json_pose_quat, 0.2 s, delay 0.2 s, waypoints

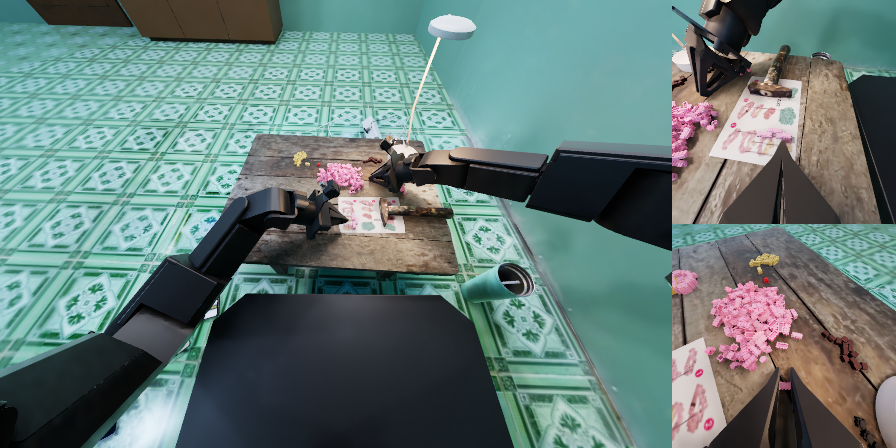R 635 -93 13, 40 67 -62, 86 -51 0, 12. L 464 2 36, 13 -85 -51, -99 -16 0, 0. Base. Camera 218 24 439, 50 -1 -86, 1 -100 1
{"right": {"position": [0.635, -0.093, 0.013], "rotation": [0.215, -0.784, -0.443, -0.378], "gripper": 0.012}, "left": {"position": [0.464, 0.002, 0.036], "rotation": [0.321, 0.661, -0.565, 0.376], "gripper": 0.000}, "base": [0.000, 0.000, 0.000]}

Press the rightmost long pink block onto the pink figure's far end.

{"right": {"position": [0.605, -0.083, 0.033], "rotation": [0.241, -0.765, -0.477, -0.359], "gripper": 0.008}, "left": {"position": [0.468, -0.012, 0.038], "rotation": [0.317, 0.661, -0.560, 0.387]}, "base": [-0.001, 0.000, -0.001]}
